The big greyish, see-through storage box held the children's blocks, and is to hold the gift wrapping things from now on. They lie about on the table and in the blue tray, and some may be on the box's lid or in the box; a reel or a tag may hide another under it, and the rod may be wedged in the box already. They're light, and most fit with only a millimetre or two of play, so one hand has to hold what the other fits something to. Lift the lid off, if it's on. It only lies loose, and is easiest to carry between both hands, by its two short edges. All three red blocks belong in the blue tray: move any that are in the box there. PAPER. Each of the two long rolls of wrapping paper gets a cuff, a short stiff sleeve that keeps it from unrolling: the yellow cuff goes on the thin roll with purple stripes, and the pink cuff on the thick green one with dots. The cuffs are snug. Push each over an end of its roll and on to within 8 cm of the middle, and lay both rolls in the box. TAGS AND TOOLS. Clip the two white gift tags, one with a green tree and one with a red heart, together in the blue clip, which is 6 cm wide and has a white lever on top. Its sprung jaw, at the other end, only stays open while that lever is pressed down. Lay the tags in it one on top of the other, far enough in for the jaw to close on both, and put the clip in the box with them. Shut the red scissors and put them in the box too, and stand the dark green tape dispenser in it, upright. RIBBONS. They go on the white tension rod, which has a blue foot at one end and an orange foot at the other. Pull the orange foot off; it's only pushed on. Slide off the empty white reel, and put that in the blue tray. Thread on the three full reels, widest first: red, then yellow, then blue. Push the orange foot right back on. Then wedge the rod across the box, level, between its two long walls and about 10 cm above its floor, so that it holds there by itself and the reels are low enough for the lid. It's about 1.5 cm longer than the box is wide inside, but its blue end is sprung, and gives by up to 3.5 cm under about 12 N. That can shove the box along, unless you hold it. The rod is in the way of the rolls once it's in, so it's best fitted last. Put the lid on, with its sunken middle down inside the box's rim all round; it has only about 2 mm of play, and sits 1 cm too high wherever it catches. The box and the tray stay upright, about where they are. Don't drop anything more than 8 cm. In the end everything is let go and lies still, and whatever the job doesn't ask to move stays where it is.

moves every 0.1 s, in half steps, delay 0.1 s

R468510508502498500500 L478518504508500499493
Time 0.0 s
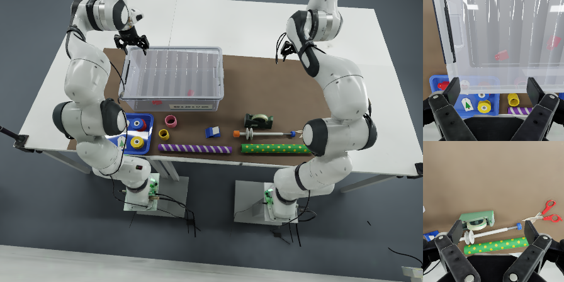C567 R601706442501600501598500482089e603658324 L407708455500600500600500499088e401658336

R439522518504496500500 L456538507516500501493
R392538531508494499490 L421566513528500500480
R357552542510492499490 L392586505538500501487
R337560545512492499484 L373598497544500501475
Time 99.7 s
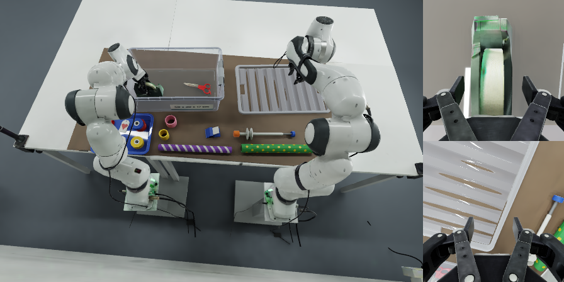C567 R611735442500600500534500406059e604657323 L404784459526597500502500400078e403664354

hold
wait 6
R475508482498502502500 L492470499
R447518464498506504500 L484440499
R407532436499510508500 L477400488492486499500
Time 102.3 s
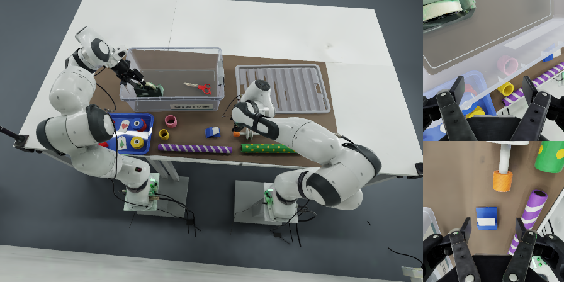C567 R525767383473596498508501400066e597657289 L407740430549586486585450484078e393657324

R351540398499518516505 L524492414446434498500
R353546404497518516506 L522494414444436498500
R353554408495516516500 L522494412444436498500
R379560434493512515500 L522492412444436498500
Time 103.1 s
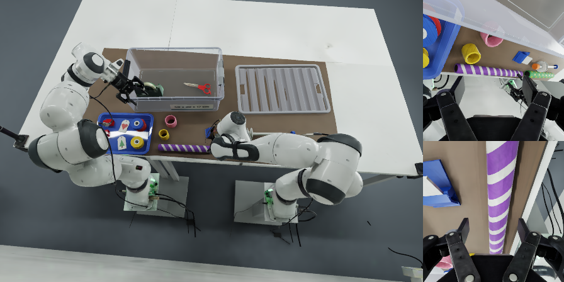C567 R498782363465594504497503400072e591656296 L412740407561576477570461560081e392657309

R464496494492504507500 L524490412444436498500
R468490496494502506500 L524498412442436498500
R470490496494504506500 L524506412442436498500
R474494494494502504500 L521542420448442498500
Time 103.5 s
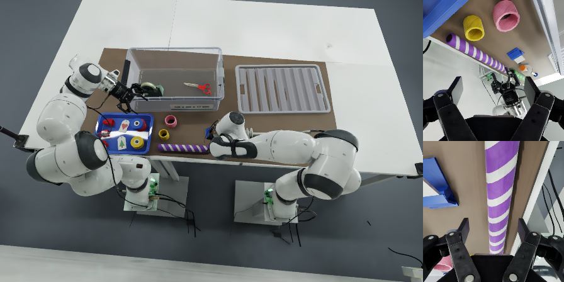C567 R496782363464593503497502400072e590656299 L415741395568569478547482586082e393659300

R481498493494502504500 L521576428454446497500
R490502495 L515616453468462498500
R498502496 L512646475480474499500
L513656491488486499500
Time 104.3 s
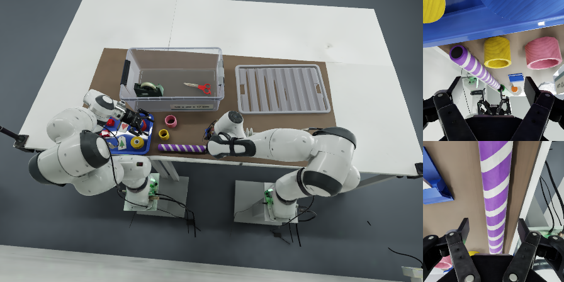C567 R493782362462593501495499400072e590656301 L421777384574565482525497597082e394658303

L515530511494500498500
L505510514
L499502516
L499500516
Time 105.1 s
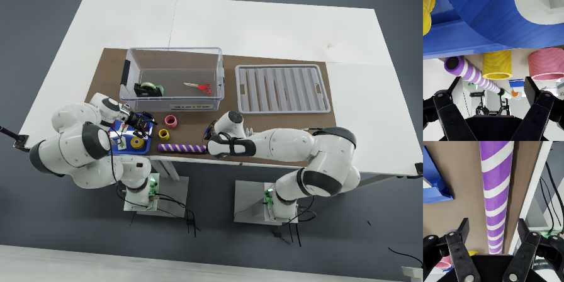C567 R493782362462593501496499400072e590656301 L423780384574564482525499597082e394657310

L498502504
hold
hold
L502496498
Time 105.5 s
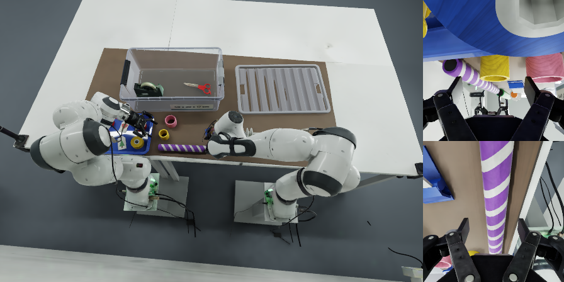C567 R493781362462592501496499400072e590656301 L422781385574564481525500597082e393657312

L502494496
L502494496
L502494496
L502494496
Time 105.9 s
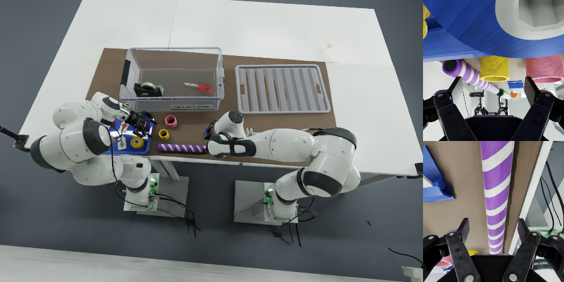C567 R493781363462592501496499400072e590656300 L422781385574564481525500597082e393657312

L502494496
L502496498
L500496498
L500496498
L500496498
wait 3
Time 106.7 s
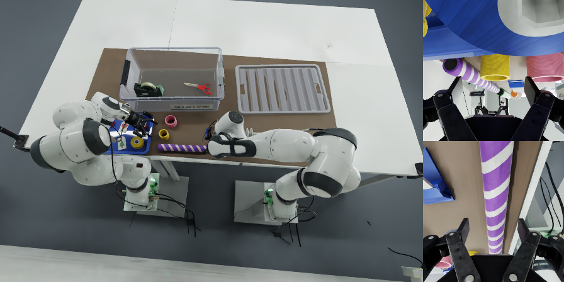C567 R494781362462593501496499400072e590656300 L422780385574564480525500597082e393657312

hold
hold
hold
L500502496
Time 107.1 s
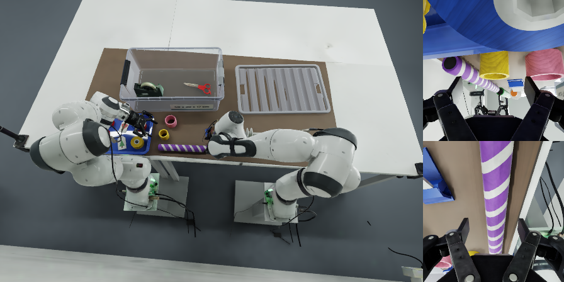C567 R494781362462593501496499400072e590656300 L422780385575564481525499597082e393657311

L500502496
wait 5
R492524497 L518516497
R486550495 L540532495
R478568496 L556546492
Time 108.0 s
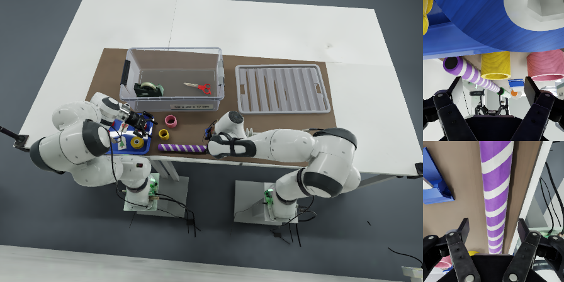C567 R494782362462593501496500400072e589656302 L424781384575563481525500597082e393657311

R470582496 L566556491
R470570500 L562560492
R474552502 L556562492
R476530504 L536550498
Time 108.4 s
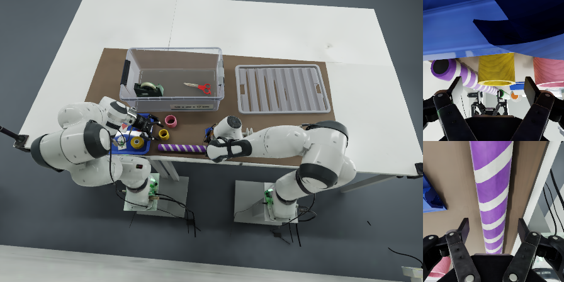C567 R493791361463593501495499400072e587657308 L433786382575563482524499597082e394657312

R476514506 L520540503
R478508505 L509530507
R482508503 L503524510
R488510501 L503522512
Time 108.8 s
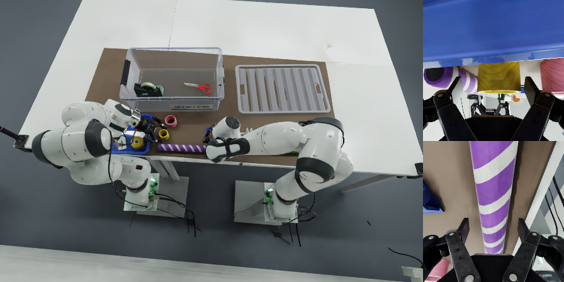C567 R491791362462593501496500400072e585658312 L435788381575563481524500597082e394656314

R494508500 L503522512
R498504500 L503522510
L502518506
R502498500502500498460 L500512506498502502460
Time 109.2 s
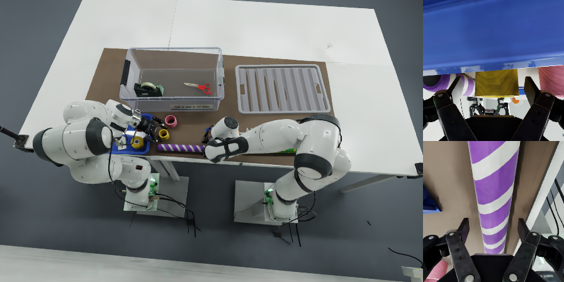C567 R489793362462593500496499400072e584658314 L435790382575564482525499597082e395656316

R504496500502500498460 L500506504498502502460
R504498500502500498460 L500500504500500502460
R504498502500500500460 L500496500500500500460
R504498500500500500463 L500494498500500500460
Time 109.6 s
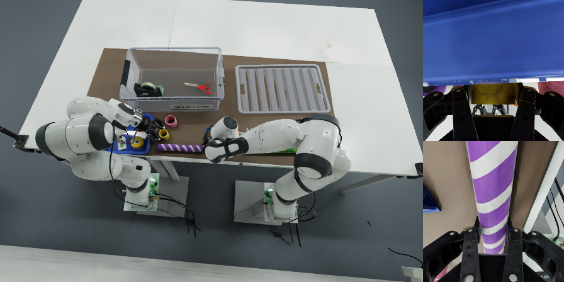C567 R489793362463593501496499400038e584658314 L435791382574565480526500597054e395656320

R504498500500500500463 L500496496500500500460
R504498500500500500463 L500496496500500500460
R504498500 L500496496
R504498500 L500496496
R504498500 L500496496
R504498500 L500496496
R504498500 L500496496
R504498500 L500496496
R504498500 L500496496
R504498500 L500496496
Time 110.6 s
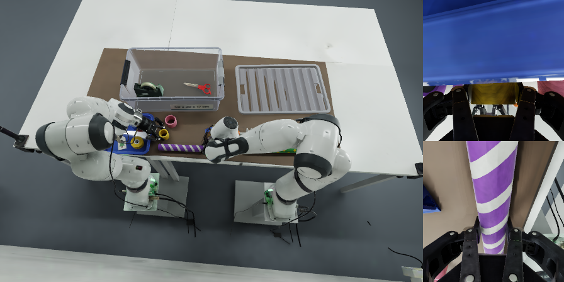C567 R489793362463593501496499400038e584658314 L435791382574565480526500597054e395656320

R504498500 L500496496
R504498500 L500496496
L500496496
L500496498
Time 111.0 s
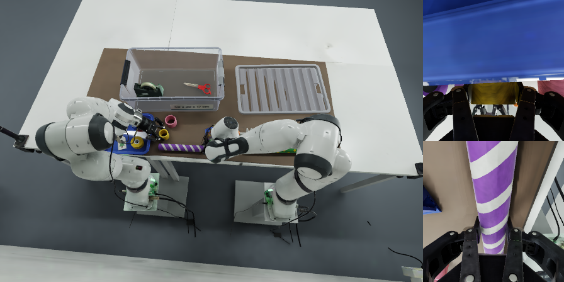C567 R490793362463593501495499400038e584658314 L435791382574565480526500597054e395656319

hold
hold
hold
hold
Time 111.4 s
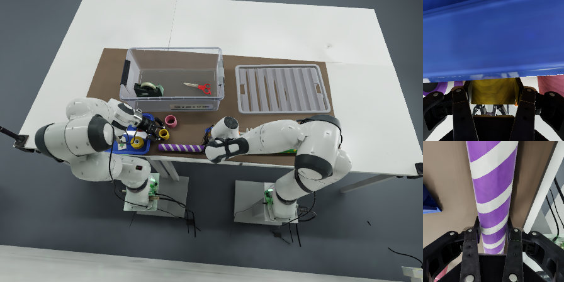C567 R490792361463593501496499400038e584658313 L435791382574564481526499597054e395656318

hold
hold
R500468502 L500468500
R500434502 L502434502
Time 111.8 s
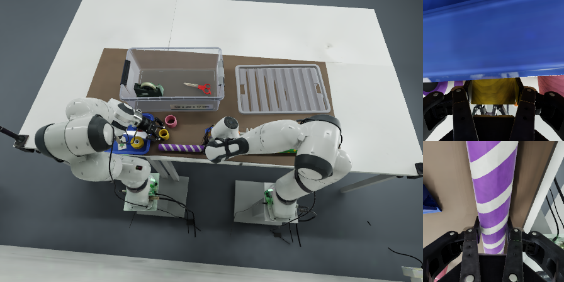C567 R490792361463593501496499400038e585658311 L435791382574565480526500597054e395656316

R527398510 L521386515
R552372521 L536350528
R601380533 L553334536508500499490
R637400541506500500490 L561332538512506499490
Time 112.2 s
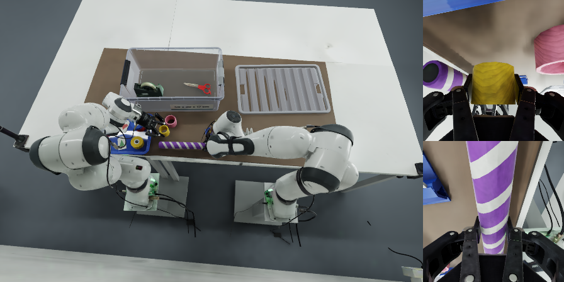C567 R495778363463593498497497400038e591657298 L440773384574564479526501597054e393658304

R667426545 L558364534526524494490
R677446544 L556396530539540491490
R677454544504500500490 L550434529547552487490
R675456544 L546458527551560484490
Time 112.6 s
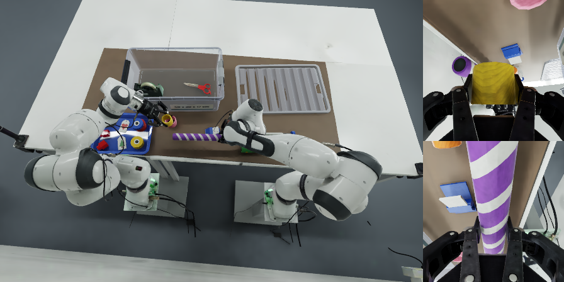C567 R519768370462593500497498400038e600659280 L447754388573565480538485591054e391661293

R674452548 L540474527553564484490
R672448554502498498490 L534484528553564482490
R659434567 L530490530553566482490
R646424580 L530496532553566482490
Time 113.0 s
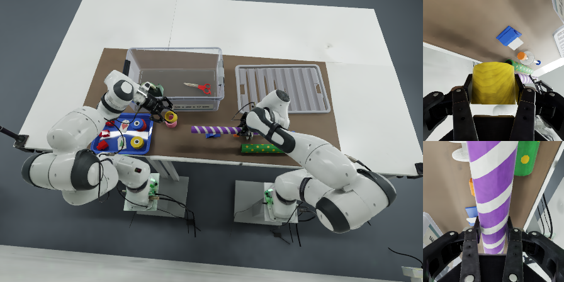C567 R544760378460592500498499400038e604662271 L452749389572566477560458568054e389661294

R611410599 L530498534553566482490e513480571
R582398613500498494490 L530500534553566484490e515480571
R554410609499498492490 L530502534553566484490
R537432602495498492490 L532502532553566484490
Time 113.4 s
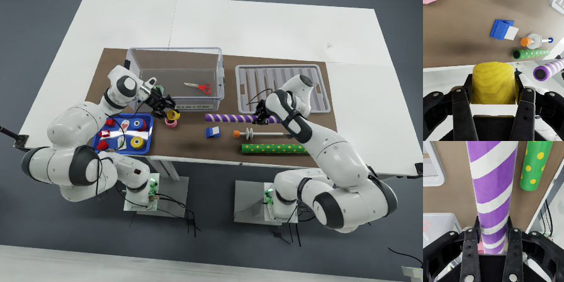C567 R558744389460591503499502400038e603661271 L455747391569567474572439533054e388660297

R525470576493498492490 L534502532553568484490
R520496555493498492490 L534504534553566484490
R519512537493500492490 L535504536553566484490
R520514527495500492490 L535504538553566484490
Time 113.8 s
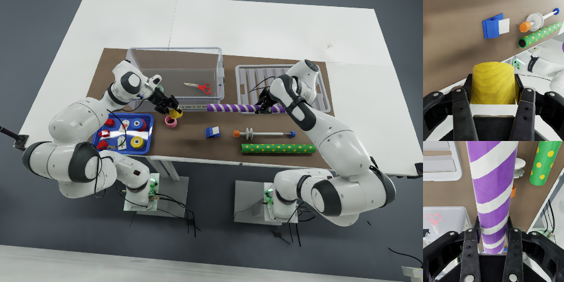C567 R558738396460591501500501400038e602659278 L459745392566570471571430491054e388659301

R520512523495500492490 L535506540551566482490
R521508521497500492490 L535506540551568478490
R515508519498502494490 L537508542549568477490
R509506515 L537510542547570477490
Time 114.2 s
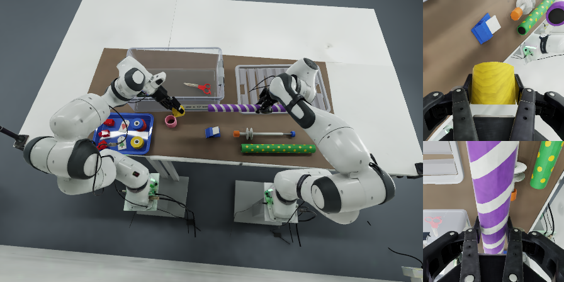C567 R561739397462592501500501400038e602658280 L462743394563571469555431453054e388658304

R503504510 L537510540547570477490
R500502504 L537508538545570477490
L537506536545572477490
L536504534545572477490
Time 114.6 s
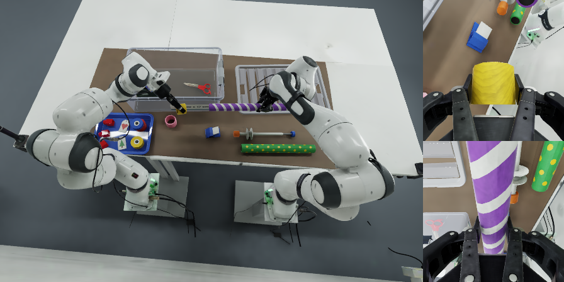C567 R561740399463593500500500400038e602658282 L466742396561572466527441423054e389657310

R500498496 L536506534545572477490
R498498496 L538506533545572477490
R498498496 L540508533545572477490
R498498496 L542508533545572477490
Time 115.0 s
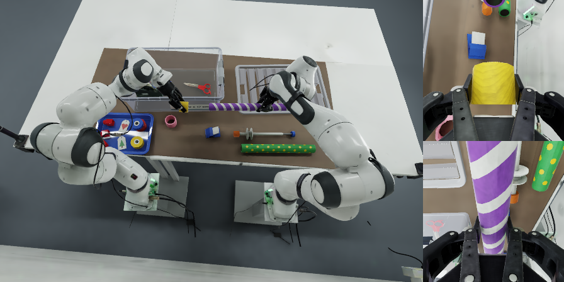C567 R561740399463593500499499400038e602658283 L469740398558573464493461408054e390657314

R498498496 L544508533543572477490
R498498496 L546508533543572477490
R498498496 L556508534543572477490
R498498496 L566510534543570477490
